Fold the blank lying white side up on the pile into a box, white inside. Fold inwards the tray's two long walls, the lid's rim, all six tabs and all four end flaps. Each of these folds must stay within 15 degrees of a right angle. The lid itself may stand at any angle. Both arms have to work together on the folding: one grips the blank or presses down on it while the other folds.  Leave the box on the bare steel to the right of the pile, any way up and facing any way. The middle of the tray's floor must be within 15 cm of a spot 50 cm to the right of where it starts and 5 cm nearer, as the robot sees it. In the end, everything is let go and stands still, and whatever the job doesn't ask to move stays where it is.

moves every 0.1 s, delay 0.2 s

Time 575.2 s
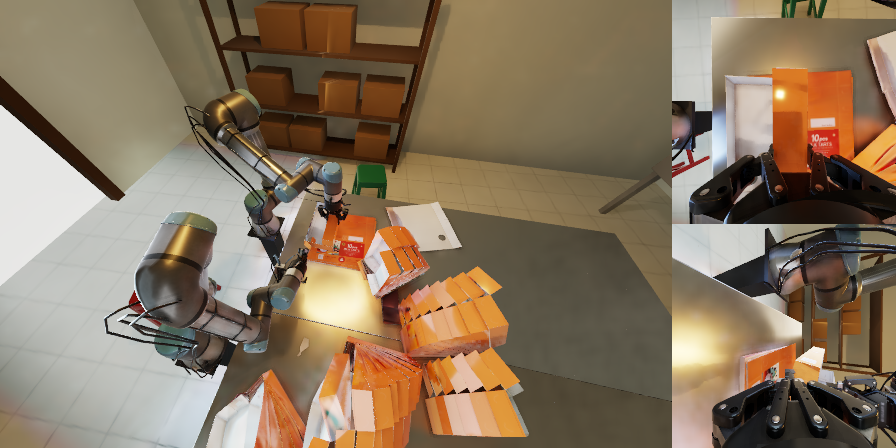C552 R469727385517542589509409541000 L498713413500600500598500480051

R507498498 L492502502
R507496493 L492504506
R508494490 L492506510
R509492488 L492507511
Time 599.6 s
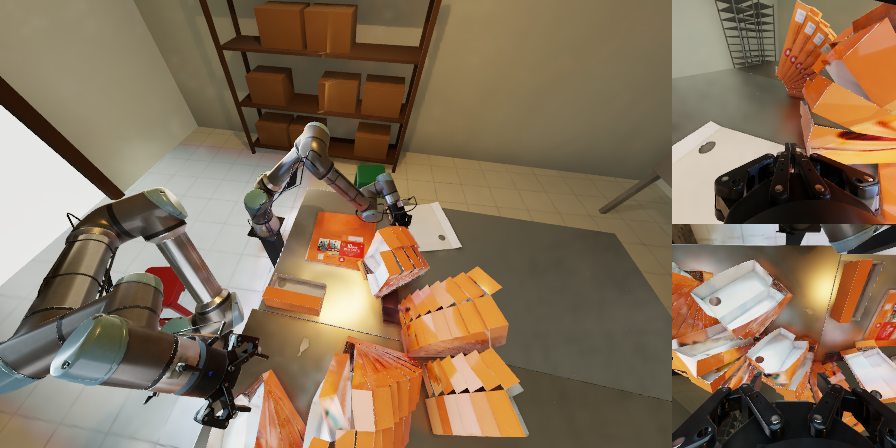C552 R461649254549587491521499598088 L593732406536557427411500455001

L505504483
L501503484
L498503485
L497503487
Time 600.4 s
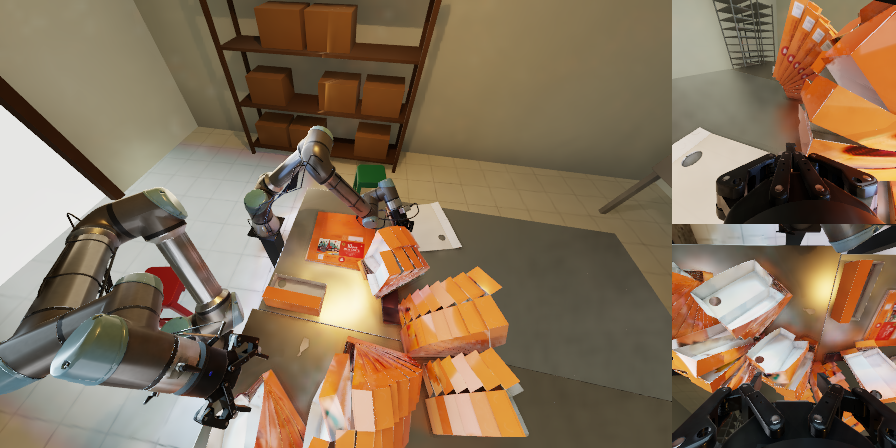C552 R461649254549587491521499598088 L593734398536557427410500456001

L490498494
L491497496
L493497498
L493497499
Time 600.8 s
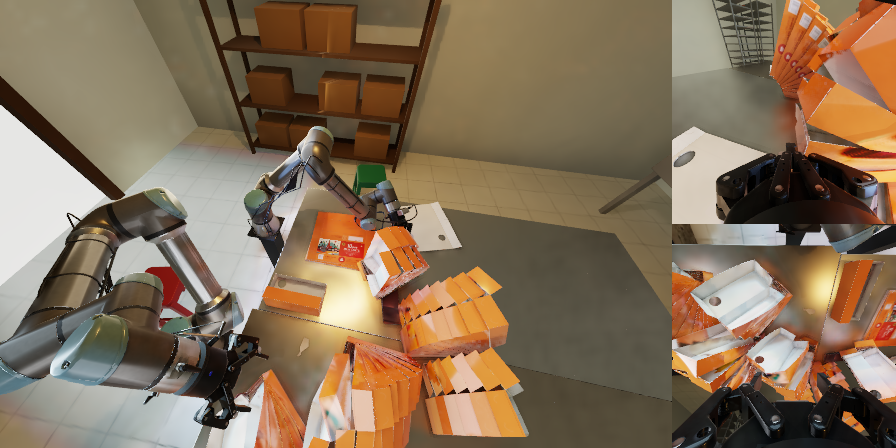C552 R461649254549587491521499598088 L591735397536557427410500456001

L493497499
L493497499
L493497499
L494497499
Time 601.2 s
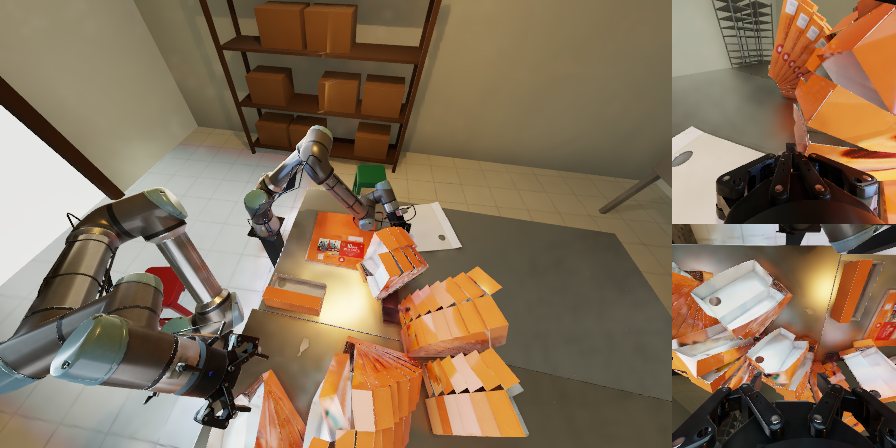C552 R461649254549587491521499598088 L589735396536557427410500456001

L494497499
L495497499
L495498500
L495498500
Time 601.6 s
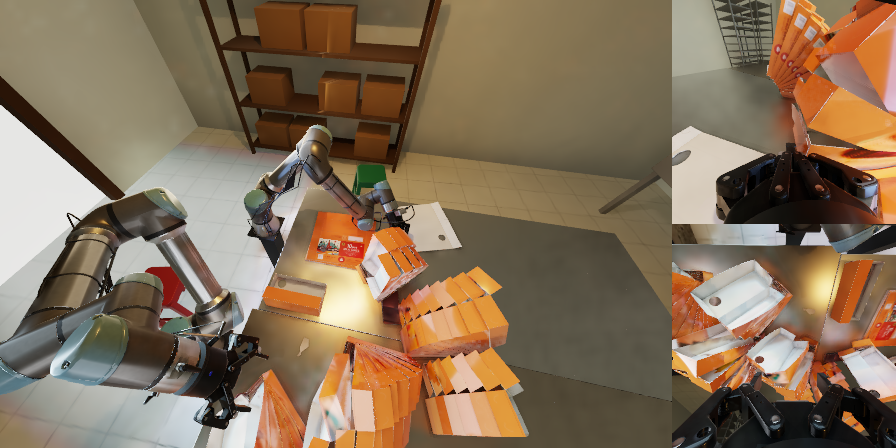C552 R461649254549587491521499598088 L588735396536557427410500456001

L495498500
L495497500
L496497499
L497497499
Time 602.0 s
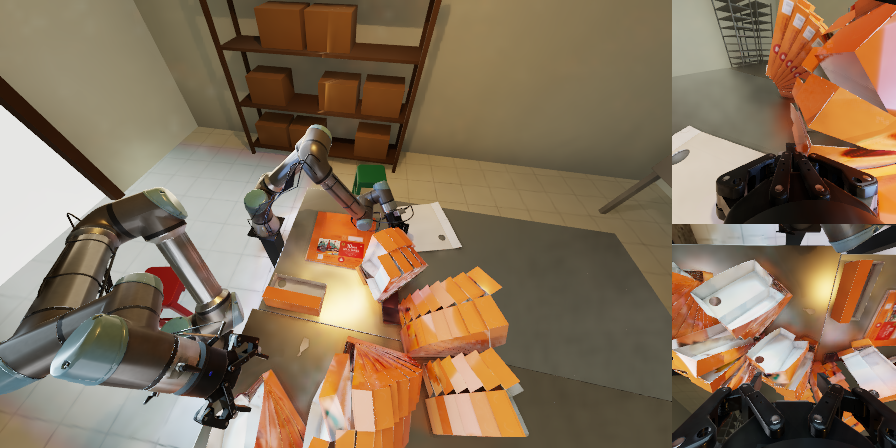C552 R461649254549587491521499598088 L587735396536557427410500456001

L497497499
L497497500
L496497500
L496497500
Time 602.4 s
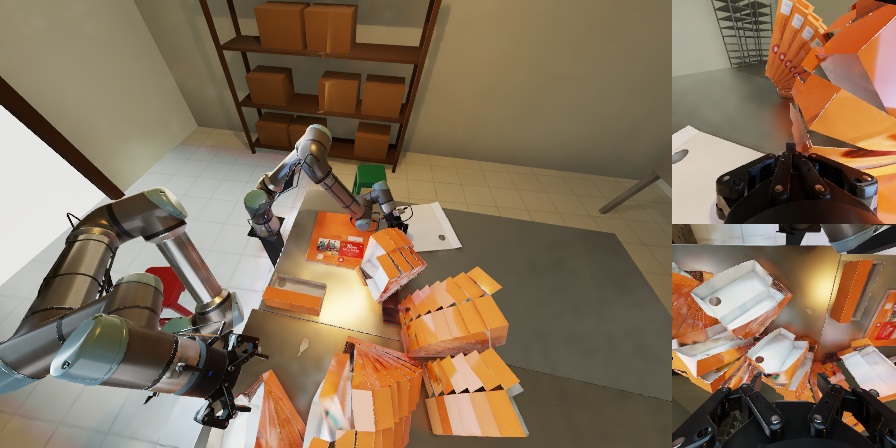C552 R461649254549587491521499598088 L586735396536557427410500456001

L496498500
L496498500
L497498500
L498497500
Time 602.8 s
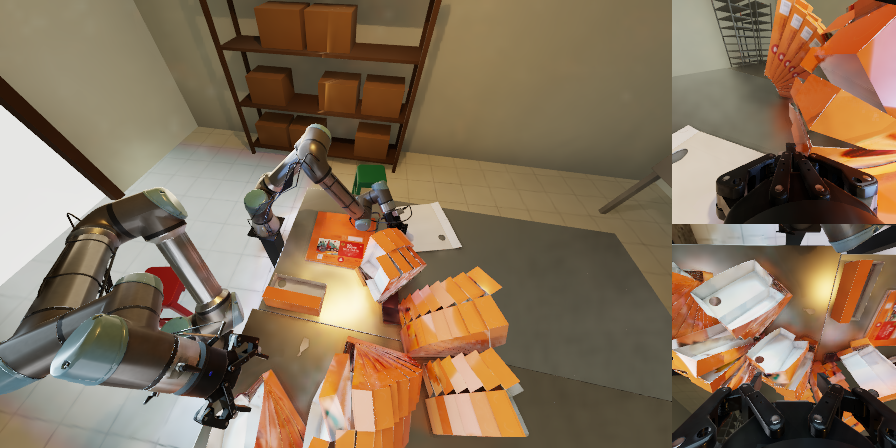C552 R461649254549587491521499598088 L585735396536557427410500456001

L499497500
L500497500
L500497500
hold
hold
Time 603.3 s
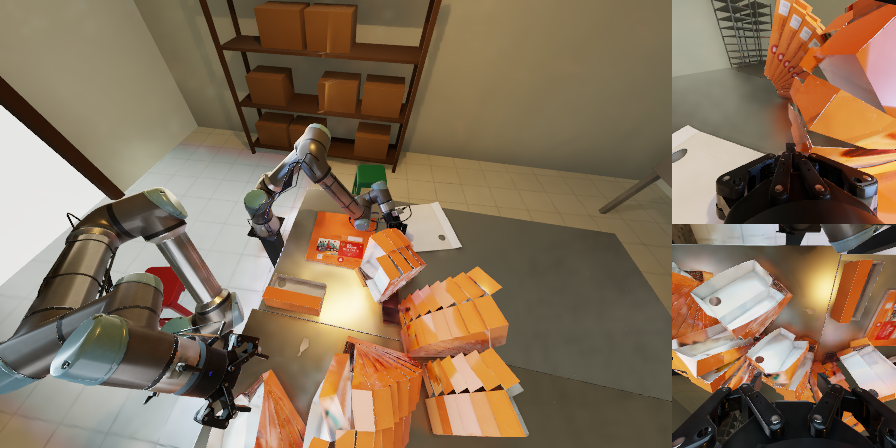C552 R461649254549587491521499598088 L585735396536557427410500456001

hold
hold
hold
hold
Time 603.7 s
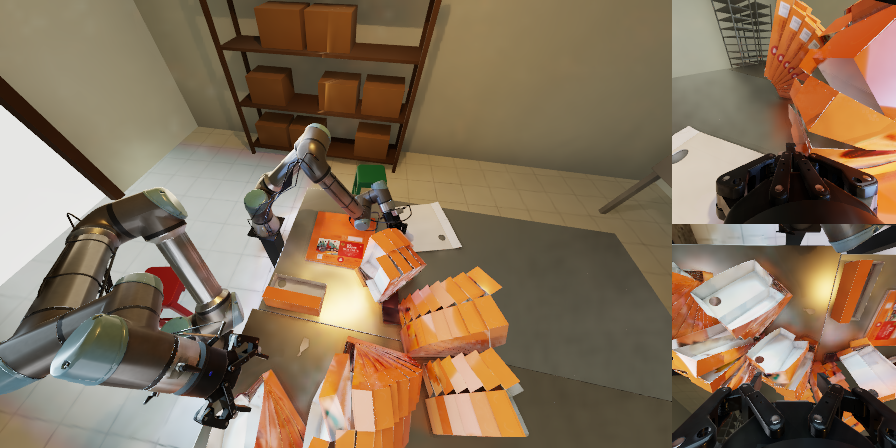C552 R461649254549587491521499598088 L585734396536557427410500456001

L503500504
L505498509
L506496514
L506494518
L503493519
L500491520
L497490520
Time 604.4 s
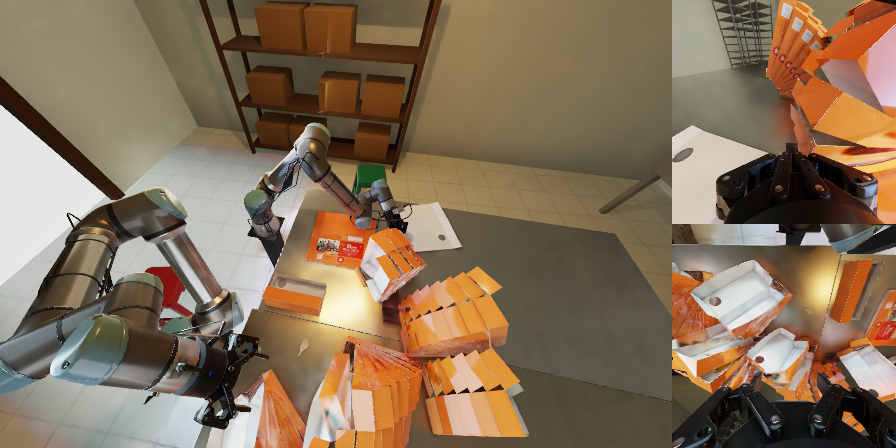C552 R461649254549587491521499598088 L586734398536557427410500456001

L496489521
L494490521
L494490521
L493490521
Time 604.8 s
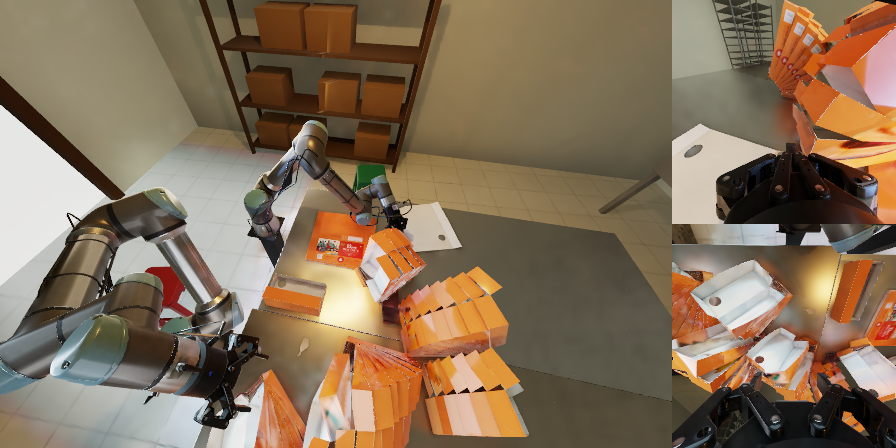C552 R461649254549587491521499598088 L585731403536557427410500456001

L493491520
L495493516
L495493515500500501540
L496494514500500501540
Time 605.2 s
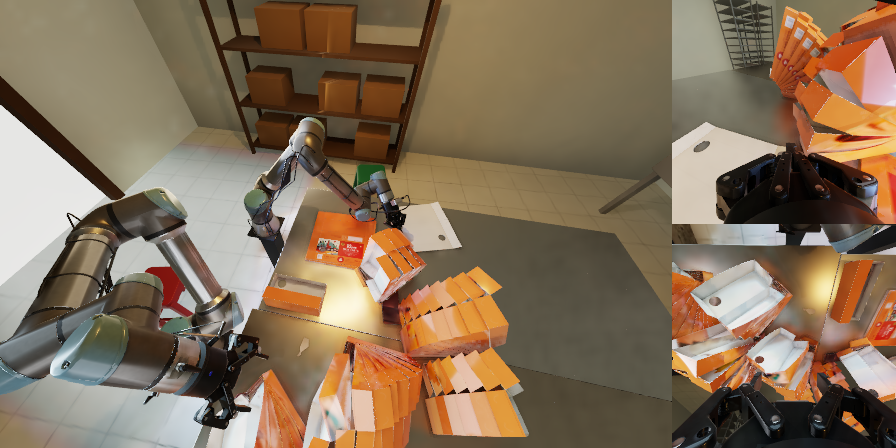C552 R461649254549587491521499598088 L584729408536557427410500456001

L496494513500500500540
L496494513500500500540
L496494512500500500540
L496495511500500500540
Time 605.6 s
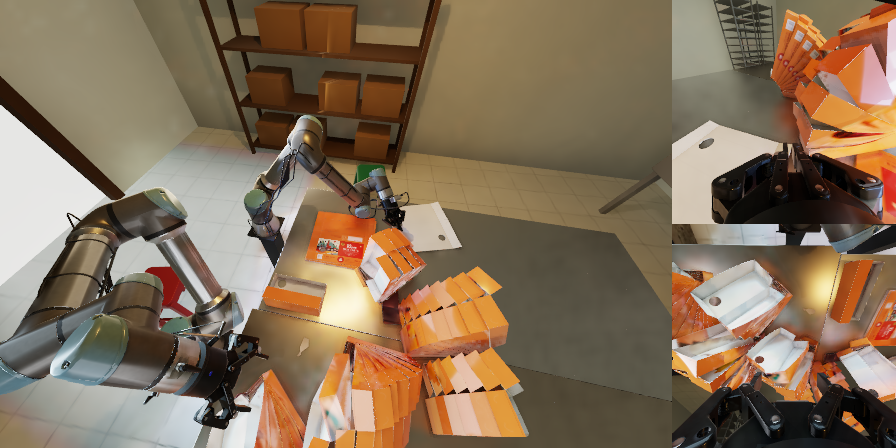C552 R461649254549587491521499598088 L583727411536558427410500456024

L496495510500500500540
L496496510500500500540
L497496509500500500540
L497496509500500500529
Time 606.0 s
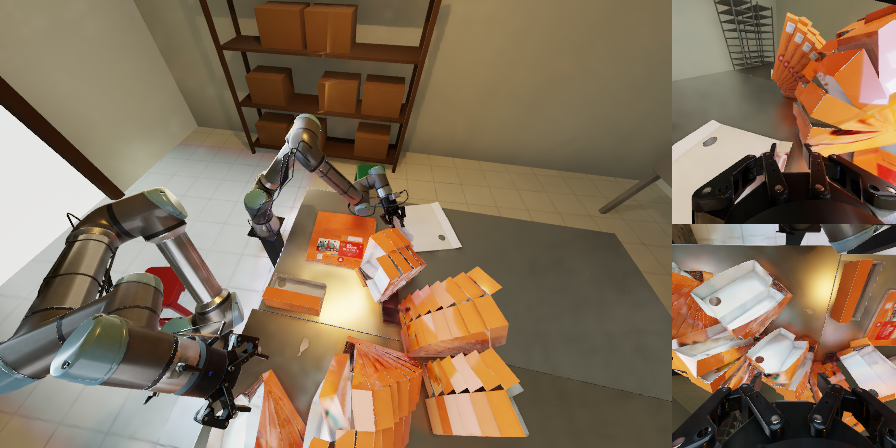C552 R461649254549587491521499598088 L582726413536558427410500456053

L498496508500500500515
L498497507500500500508
L498497507
L498498506
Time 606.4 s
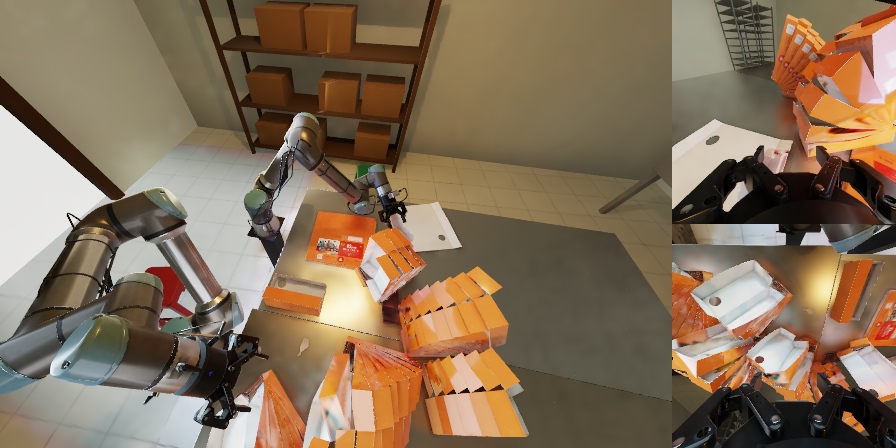C552 R461649254549587491521499598088 L581725416536558427410500456087

L498498505
L498498505
L498498504
L499498504
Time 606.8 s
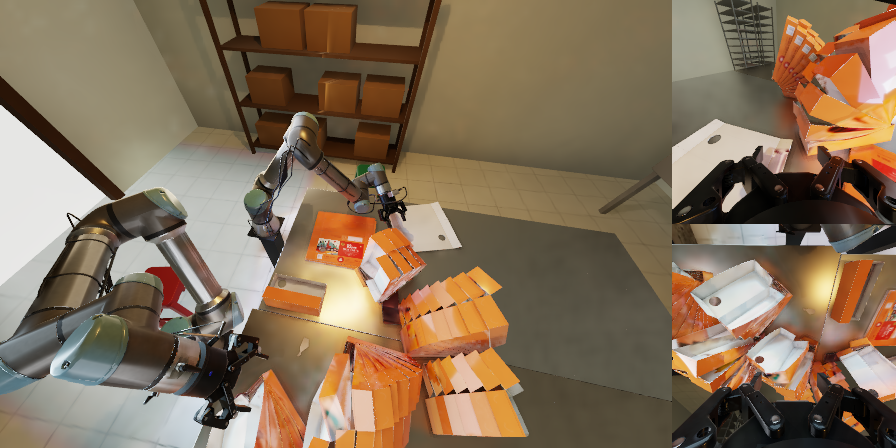C552 R461649254549587491521499598088 L581724417536558427410500456087

L499498504
L499498504
L499498505
L498498505
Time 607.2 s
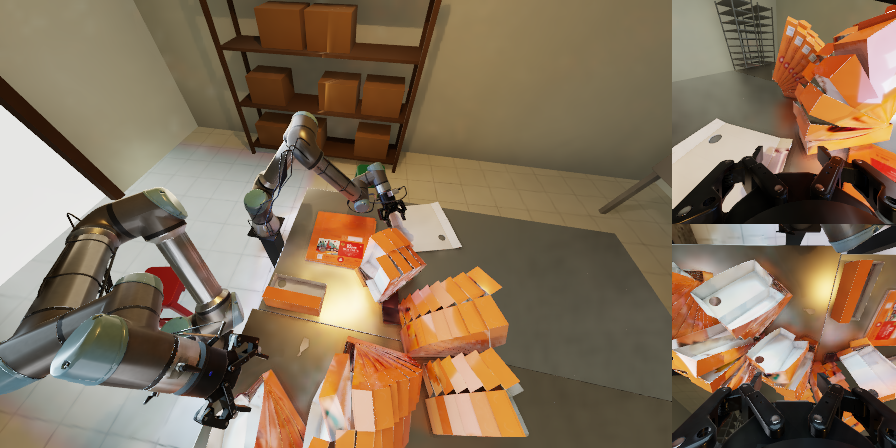C552 R461649254549587491521499598088 L581724418536558427410500456087

L498498505
L498499504
L498499504
L499499503
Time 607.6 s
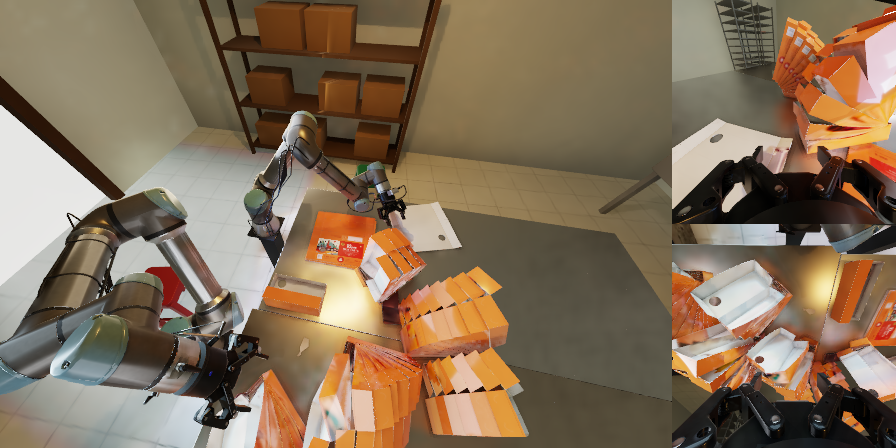C552 R461649254549587491521499598088 L580723418536558427410500456087

L499499503
L500499502
hold
hold
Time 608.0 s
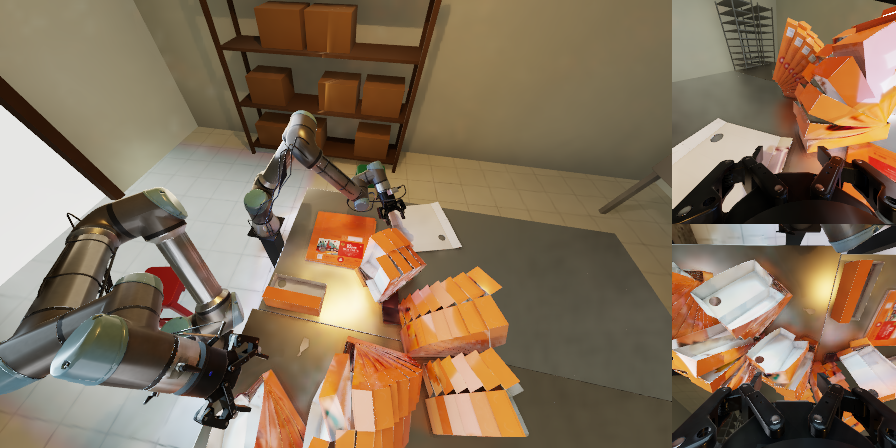C552 R461649254549587491521499598088 L580723419536558427410500456087

hold
hold
hold
hold
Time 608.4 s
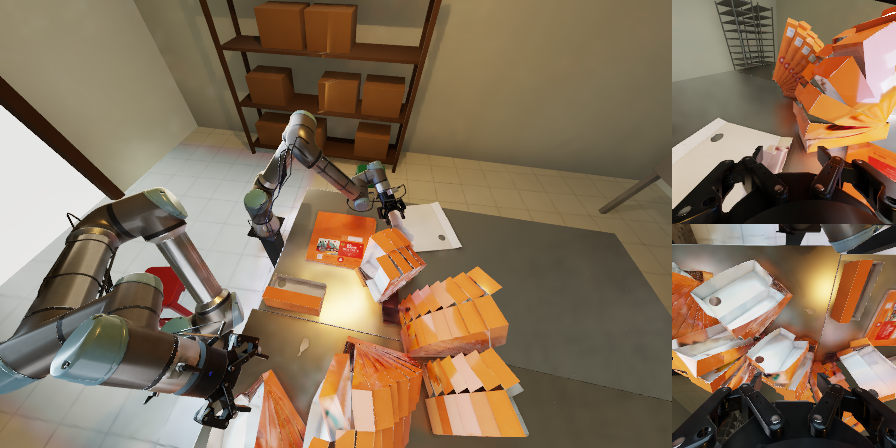C552 R461649254549587491521499598088 L580723419536558427410500456087

hold
hold
hold
hold
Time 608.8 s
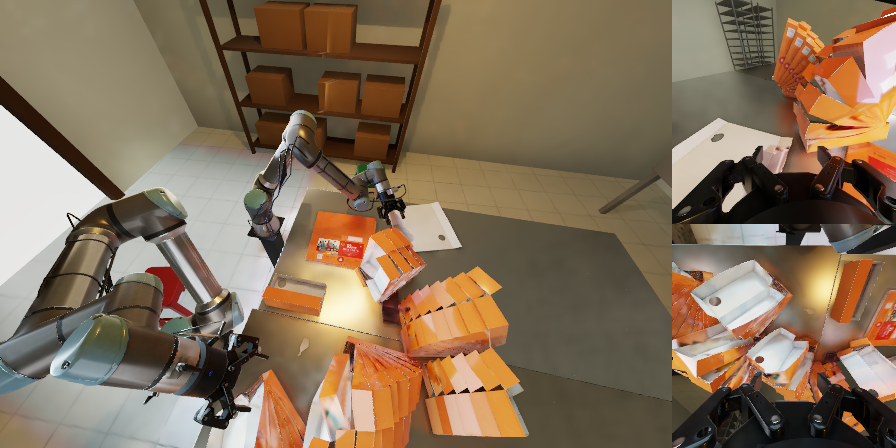C552 R461649254549587491521499598088 L580723419536558427410500456087

hold
hold
hold
hold
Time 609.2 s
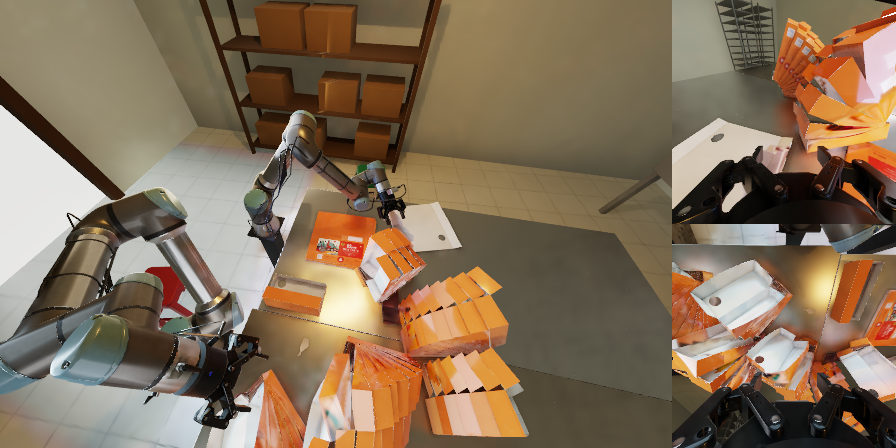C552 R461649254549587491521499598088 L580723419536558427410500456087

done
